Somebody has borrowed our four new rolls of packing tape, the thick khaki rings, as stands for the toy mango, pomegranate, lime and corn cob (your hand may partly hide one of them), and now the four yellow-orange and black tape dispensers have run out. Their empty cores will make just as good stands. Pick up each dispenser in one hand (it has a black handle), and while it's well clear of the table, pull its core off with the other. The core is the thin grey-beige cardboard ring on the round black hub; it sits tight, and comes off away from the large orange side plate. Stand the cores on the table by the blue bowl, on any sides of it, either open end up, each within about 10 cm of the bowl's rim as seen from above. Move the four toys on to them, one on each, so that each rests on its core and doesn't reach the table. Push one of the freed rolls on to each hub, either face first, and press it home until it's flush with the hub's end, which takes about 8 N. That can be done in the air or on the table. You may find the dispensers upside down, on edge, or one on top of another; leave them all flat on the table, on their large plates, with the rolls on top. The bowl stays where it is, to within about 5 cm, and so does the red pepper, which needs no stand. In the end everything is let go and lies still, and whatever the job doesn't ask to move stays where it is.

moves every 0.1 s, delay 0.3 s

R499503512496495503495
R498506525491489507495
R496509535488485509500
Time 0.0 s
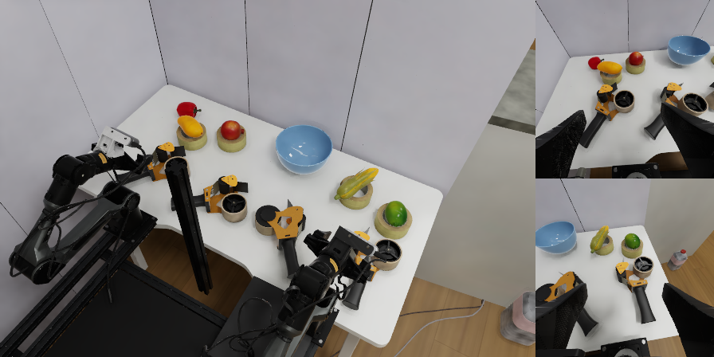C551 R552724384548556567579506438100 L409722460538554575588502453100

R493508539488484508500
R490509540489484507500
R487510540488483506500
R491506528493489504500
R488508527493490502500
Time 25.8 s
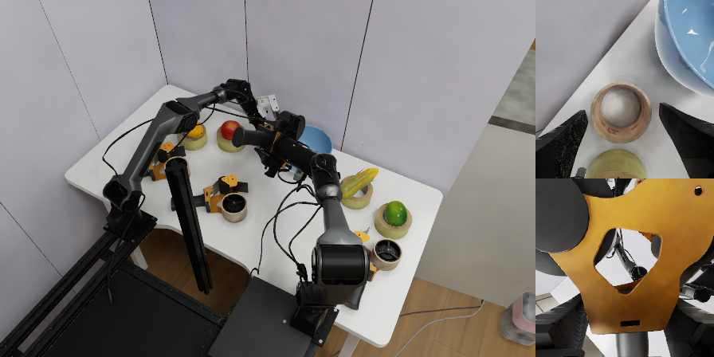C551 R500697451439528574460571441073 L503767534541591510525499403096

L498442463485485488500
L496444459483485487500
L495445458483485487500
L493446456482485487500
L492447454482486487500
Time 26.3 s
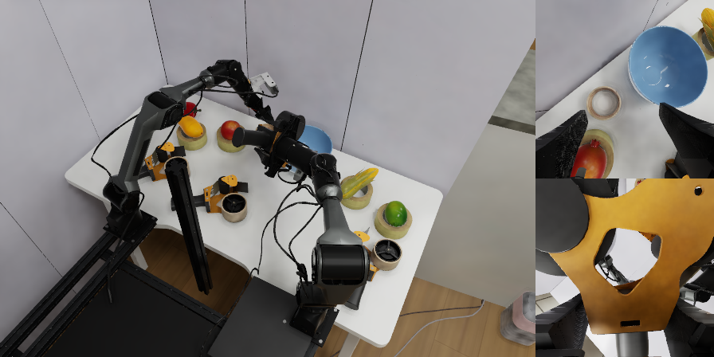C551 R500697451439528574460571441073 L502741523552585506542481411096

L490449452482487488500
L488452451481487488500
L486455450480488488500
L485457449480488488500
L485461449479489489500
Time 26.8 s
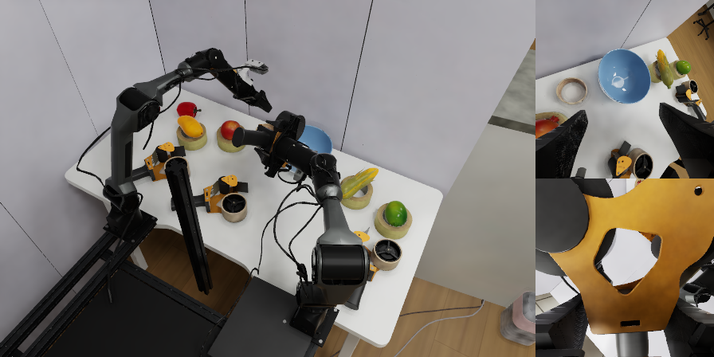C551 R500697451439528574460571442073 L498718506565576500553455428096

L485463449479489489500
L489470452479491490500
L492475455479492491500
L496483468484494493500
L498486468483495493500
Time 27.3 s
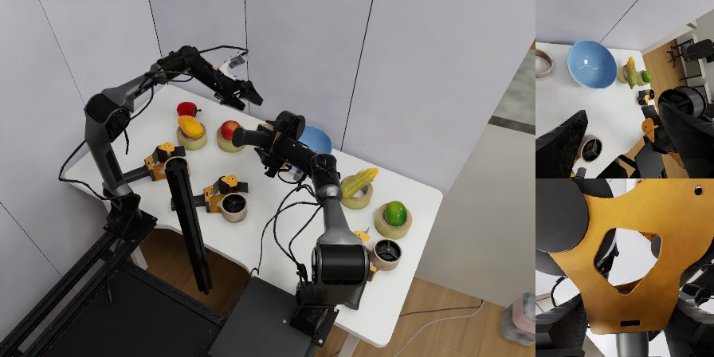C551 R500697451439528574460571442073 L491701486577564494554431453096

L500486466480494493500
L500484463477494492500
L500483463476493492500
L499483464476493492500
L498484465476494493500
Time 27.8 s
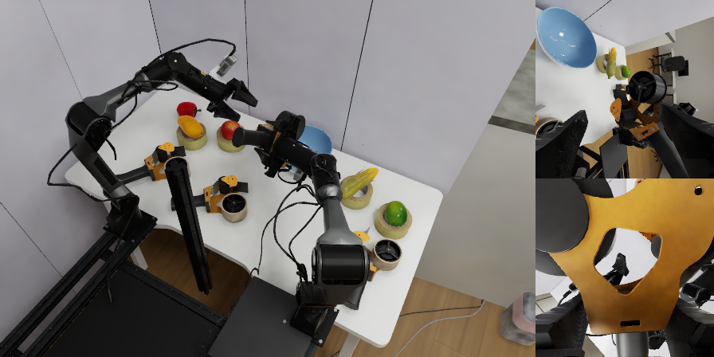C551 R500697451439528574460571442073 L489694471583554485550417477096

L496485467476494494500
L495486468475495494500
L494487469475495495500
L494488471475495495500
L496491481483496496500
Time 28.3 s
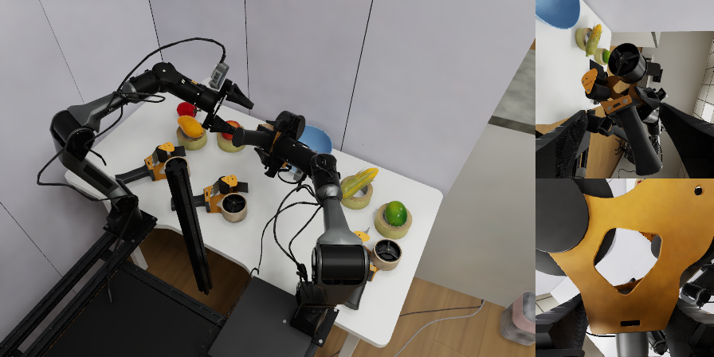C551 R500697451439528574460571442073 L487688456588541477544410509096

L496492484484497497500
L496493485485498498500
L495494484484498498500
L497495489488498498500
L497496491490498498500
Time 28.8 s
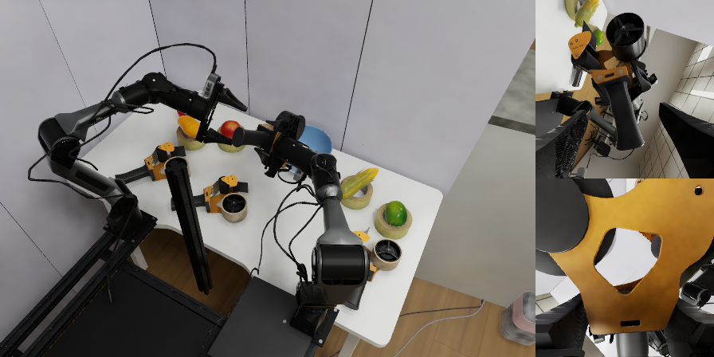C551 R500697451439528574460571442073 L485685447591530472539414533096

L498496493491498499500
L497497492491499499500
L497497492491499499500
L498497492491499499500
L498497492491499499500
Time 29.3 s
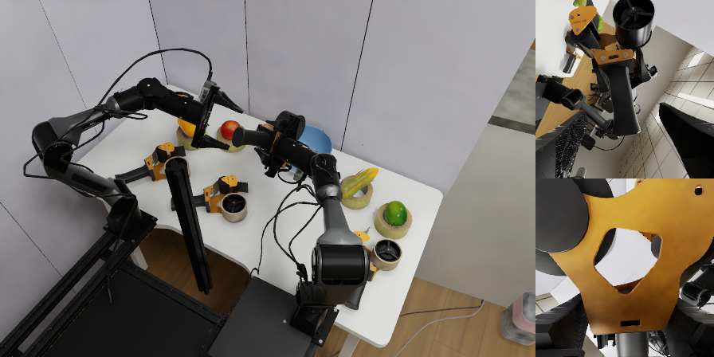C551 R500697451439528574460571442073 L483683442592525469537419545096

L498497495493499499500
L499498498495499499500
L501499500497499499500
hold
hold
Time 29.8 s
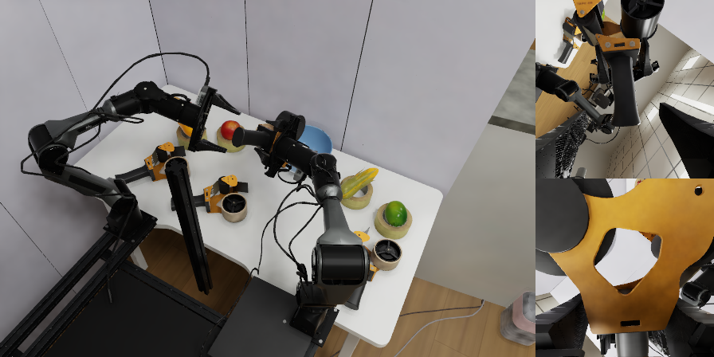C551 R500697451439528574460571442073 L482682439592521468536423552096

hold
hold
hold
hold
hold
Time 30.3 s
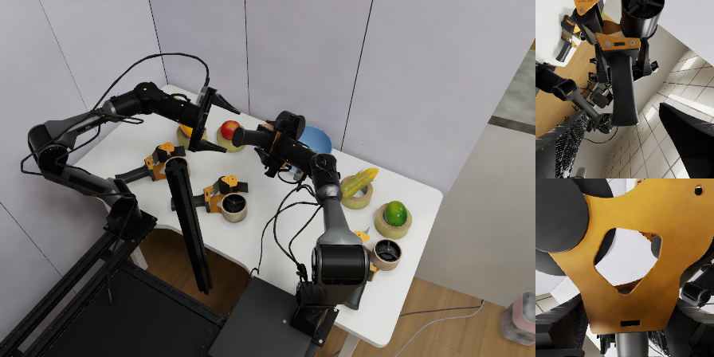C551 R500697451439528574460571442073 L482682440593520468535423554096

L513504498500499501474
L525507496500499502474
L524507498500499502486
L523506500
L521505499
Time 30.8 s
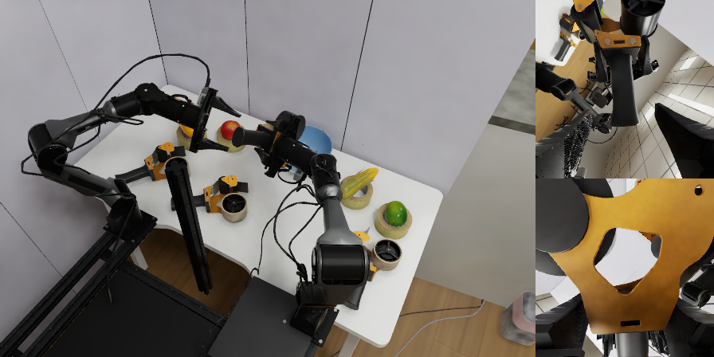C551 R500697451439528574460571442073 L485683438593520468535423554072

L516504499
L516503499
L515502498
L515501498
L511501500
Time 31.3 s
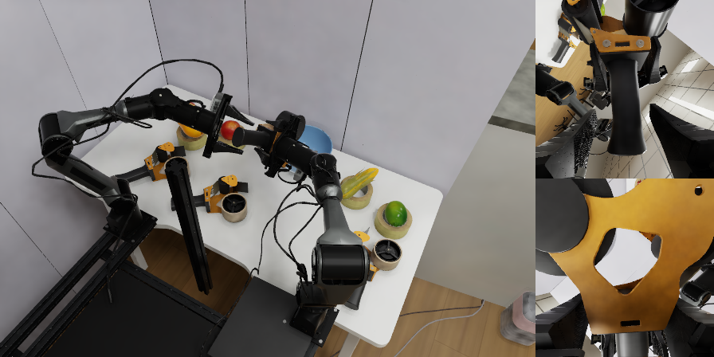C551 R500697451439528574460571442073 L492685437593521469536424555071

L510501500
L510501500
L511501499
L512501499
L512501499
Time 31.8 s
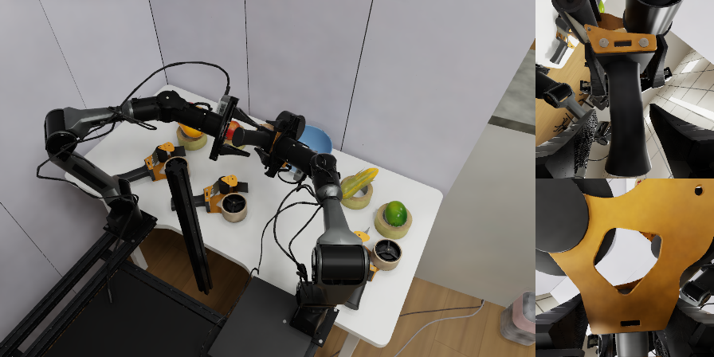C551 R500697451439528574460571442073 L496686435593522469536424555071

L508500500
L505500501
L504499501
L503499501
L503499501
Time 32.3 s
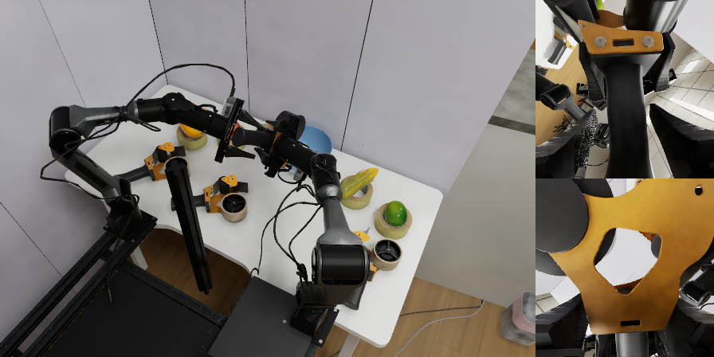C551 R500697451439528574460571442073 L499687435593522469536424555071

L503500501
L503500501
hold
hold
hold
hold
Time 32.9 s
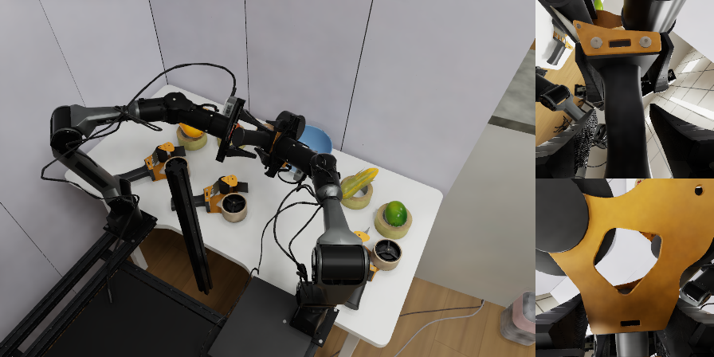C551 R500697451439528574460571442073 L500687435593522469536424554071

L500500500500500500460
L500500500500500500460
L500500500500500500471
L500500500500500500483
L500500500500500500483
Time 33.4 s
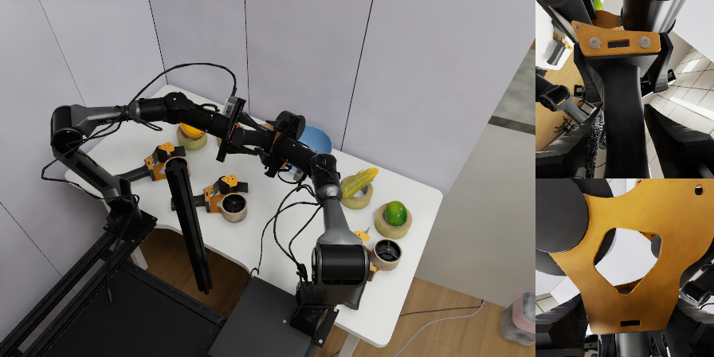C551 R500697451439527575460571442073 L500687435593522469536424554044

L500500500500500500483
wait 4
R500501500500500500522
R500501500500500500522
R500501500500500500517
R500507500 L498494499
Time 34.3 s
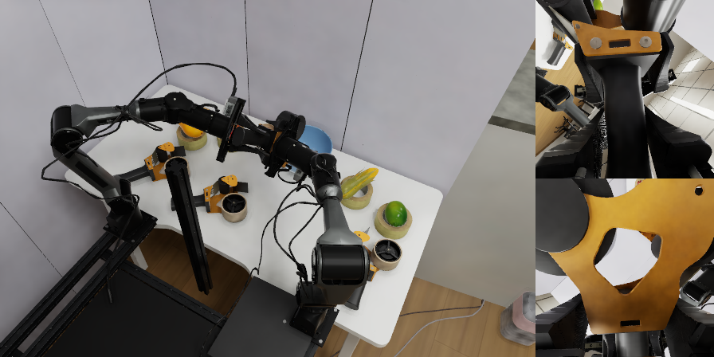C551 R500696451439527575460571442077 L500687435593522469536424554044

R500509501497500501500 L497491499502500497490
R500508501497500501500 L498491499502500497490
R500508500 L498492500502500497490
R500508500 L498492500
R500507501 L499494500
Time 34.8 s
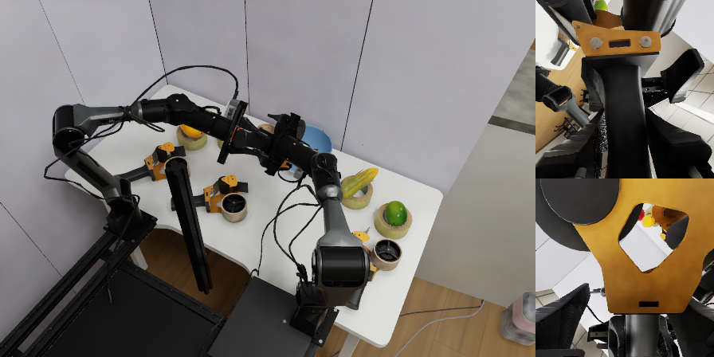C551 R500694451439525575460573444094 L500689435592523469538425555044

R500504501 L499495501
R500502501 L500498501
R507499492 L501504515504497500490
R513497484499500499500 L502509530510495501490
R516495479 L503513538513493501490
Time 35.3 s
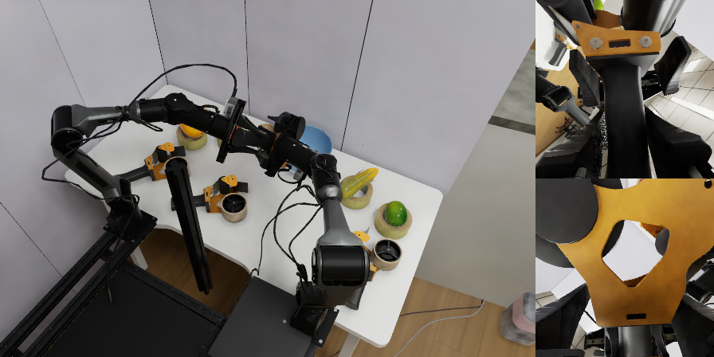C551 R500696451439527575460571442094 L500687435592522469536423553044

R516494476501498497500 L502518541515493503490
R516496477501498497500 L501522543515494504490
R516497477501498496500 L501524545516494505490
R516500481501499494500 L499525544516494505490
R516504484501499491500 L497525542516495506490
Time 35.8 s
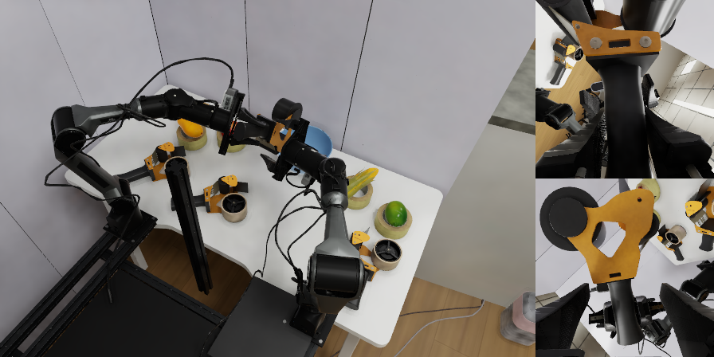C551 R507695445441527576459571442094 L500690448595526480532416544044

R517507487501500490500 L495525542515496506490
R511506490502499492500 L496521529511497506490
R512509493502499490500 L495521529510498506490
R514513495502500487500 L493522531511498507490
R517516496502500484500 L490524538513497507490
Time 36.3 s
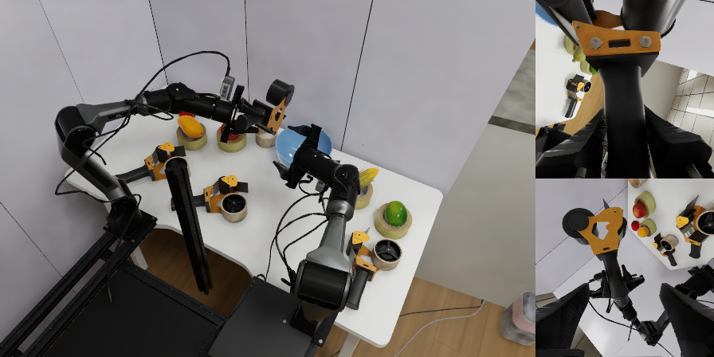C551 R514696441444531576464574443094 L498697465594533495533410528044

R513513497502500487500 L492520530510497506490
R514514497502500487500 L490519530510498507490
R516516497502500485500 L488522532511498508490
R520519497502500483500 L485525537513497509490
R515514498501500486500 L488520530510497507490
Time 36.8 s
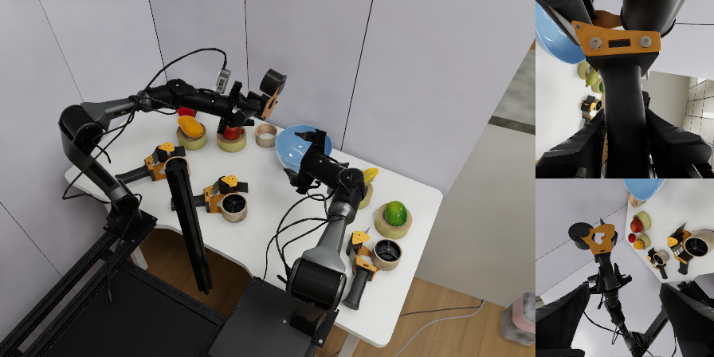C551 R520701440449538577474579444094 L495702477592538504537409516044

R516515497501499486500 L486521529509498507490
R518517497500499485500 L483523532510497508490
R522520496500499483500 L480526536511497510490
R517517497500499487500 L483523528508498509490
R517517496499499487500 L481523528507498509490
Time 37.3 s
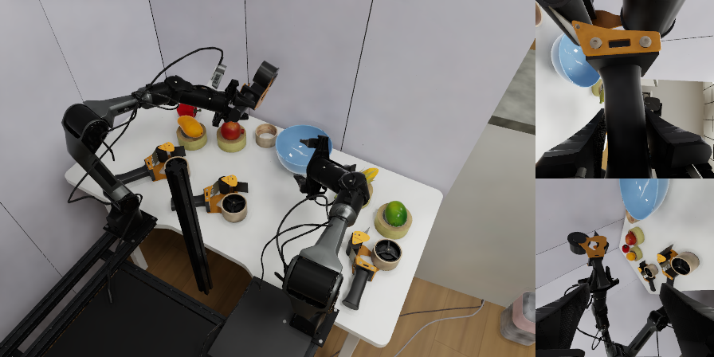C551 R526707439456545578489583445094 L490707490589543514543410504044

R519519496499499486500 L478523530508498509490
R522521495498499484500 L475525533510498510490
R518517496499499487500 L480521525507499509490
R519517495498499486500 L479522523507499509490
R520518494498499485500 L475524525507499510490
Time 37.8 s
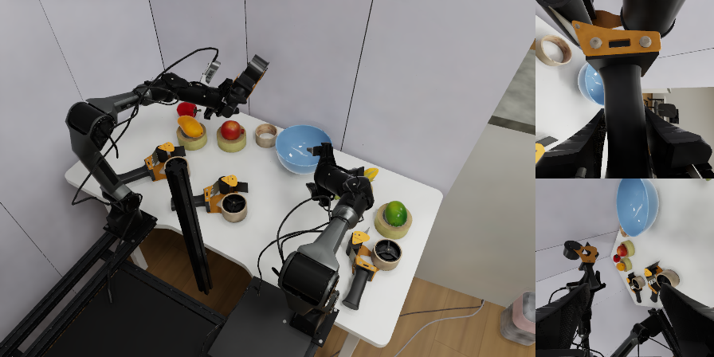C551 R533714438463553577504583445094 L482714502584549524552415493044

R523520493498498483500 L471525528508499511490
R519516494498498487500 L476522522505499509490
R519516493498498486500 L475523520504499509490
R520518491497498485500 L472524521505500510490
R523521490496497484500 L468526523506500511490
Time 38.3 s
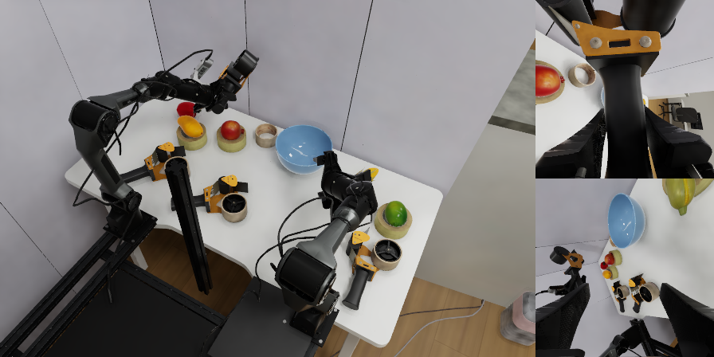C551 R540720435471560575519580443094 L472719513577555532561423484044

R519516492497498487500 L474523518504500509490
R518515491497497487500 L472523516503500509490
R519516489496496486500 L469524516503500510490
R522519487495496484500 L464527518504500512490
R518516490496496487500 L471523514502500509490
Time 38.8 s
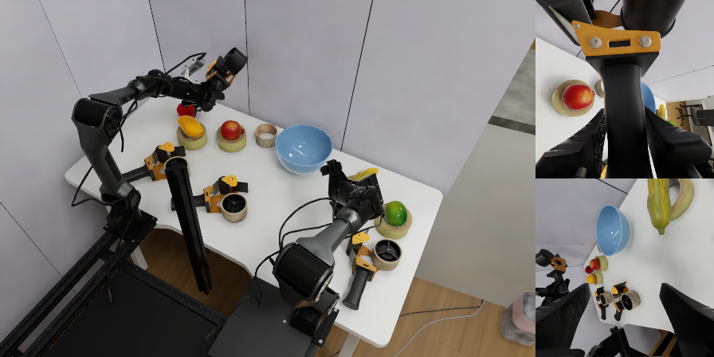C551 R546727432478566572532574441094 L462725521571559538569431477044

R518516489496496488500 L470524512501500509490
R519516487495495487500 L467524512501500510490
R520518485495495485500 L463526513502501511490
R516515487496496488500 L470522509501500508490
R516515486495495488500 L469522507500500508490
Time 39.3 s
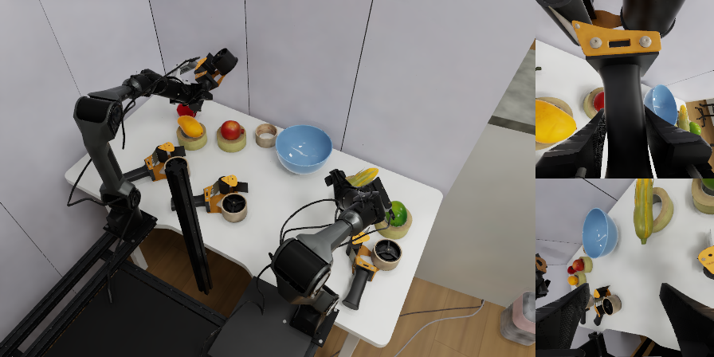C551 R552733428485572567546565440094 L450731529563565543577443472044

R517515485494494487500 L466523507500501509490
R519518483493493486500 L461527508500501510490
R516514486494495489500 L469523505499500508490
R515514485494494489500 L468523503499501508490
R515515483494494488500 L465523502499501508490
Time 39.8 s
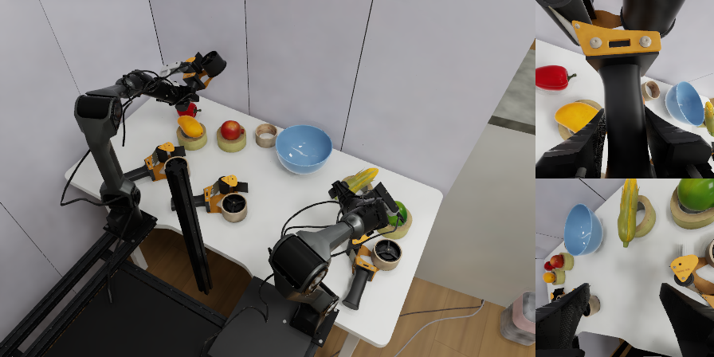C551 R558739422492578562560553440094 L436737534555569547583455468044

R517517480493492487500 L460526502499501509490
R514513484494494490500 L468523500498500507490
R513513483494493490500 L468523497498501507490
R514514481493493490500 L465524496497501507490
R515516478492491489500 L460526496497501508490
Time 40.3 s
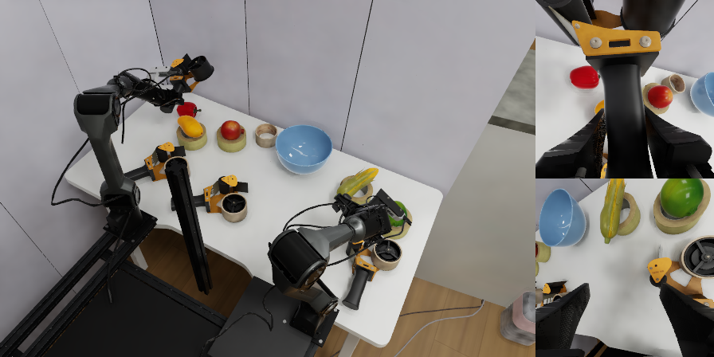C551 R562744416497583555571541442094 L422742537547573549588468464044

R512512483493493491500 L468523495496500506490
R511512482493492491500 L469523493496501506490
R511513480492492490500 L466524491497501506490
R512515477491490490500 L461526490497502507490
R510512482493492492500 L469523490496501505490
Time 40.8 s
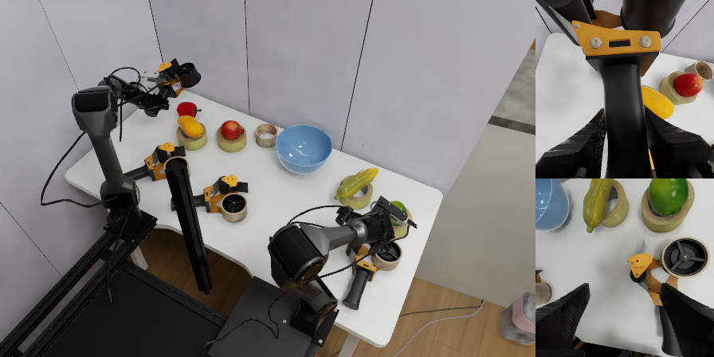C551 R566749410501587549580529447094 L409748538539577550590479461044

R510512481493492492500 L470523487495501504490
R510512479492491492500 L468524486495501505490
R510514476490490492500 L463526484495502506490
R508511481492491493500 L472523485495501503490
R507511480492491493500 L473524483495501503490
